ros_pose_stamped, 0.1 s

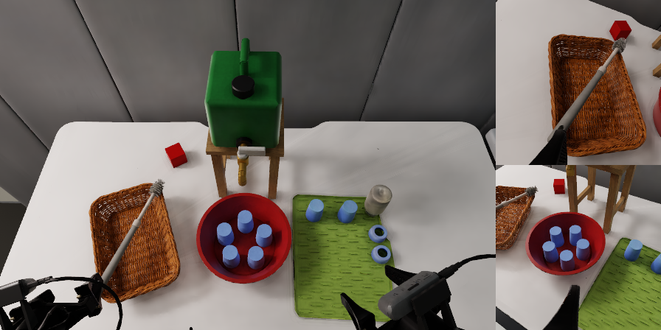R 138 -192 328, 69 47 -55, 52 -85 -6, 83. L 130 302 267, 77 3 -64, 26 -93 27, 91. Camera -6 -23 896, 54 4 -84, 5 -100 -2
right_pose: {position: {x: 0.1379, y: -0.1923, z: 0.3280}, orientation: {x: -0.852, y: -0.225, z: -0.447, w: 0.156}}
right_gripper: {position: 0.0825}
left_pose: {position: {x: 0.1296, y: 0.3017, z: 0.2674}, orientation: {x: 0.888, y: 0.177, z: 0.418, w: 0.067}}
left_gripper: {position: 0.0909}

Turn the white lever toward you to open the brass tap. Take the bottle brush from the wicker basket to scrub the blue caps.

right_pose: {position: {x: 0.1621, y: -0.1732, z: 0.3464}, orientation: {x: -0.835, y: -0.276, z: -0.440, w: 0.181}}
right_gripper: {position: 0.0751}
left_pose: {position: {x: 0.1386, y: 0.2971, z: 0.2672}, orientation: {x: 0.885, y: 0.244, z: 0.383, w: 0.099}}
left_gripper: {position: 0.0906}
